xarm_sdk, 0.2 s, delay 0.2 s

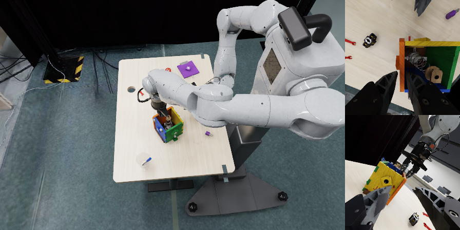R 320 -151 118, 91 42 -1, 35 -74 57, 59. L 448 -93 119, 0 1 -100, -47 88 0, 18. Camera 428 470 1071, -4 -50 -86, -100 9 0
right.set_servo_cartesian([319.9, -151.2, 118.1, 90.6, -55.2, 114.3])
right.set_gripper_position(639)
left.set_servo_cartesian([448.4, -93.0, 118.5, 179.8, 0.4, -152.2])
left.set_gripper_position(189)

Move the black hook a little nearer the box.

right.set_servo_cartesian([320.0, -151.3, 118.1, 90.6, -55.2, 114.3])
right.set_gripper_position(607)
left.set_servo_cartesian([449.7, -91.0, 119.7, 179.7, 0.4, -151.9])
left.set_gripper_position(185)
